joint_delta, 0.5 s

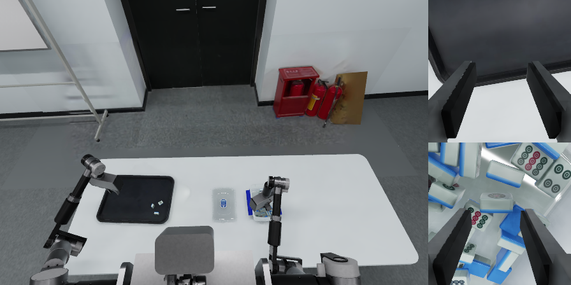R joints 117 -98 -80 -91 -13 116 141, 446 -310 41, 0 0 -100, -47 88 -1, 31. L joints -120 -61 115 -110 -43 121 -22, 491 464 194, 1 0 -100, -26 -97 0, 32. Camera -62 -64 1258, 63 0 -78, -2 -100 -2

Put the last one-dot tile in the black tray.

R492513490515523483519499 L500503495502496499504499
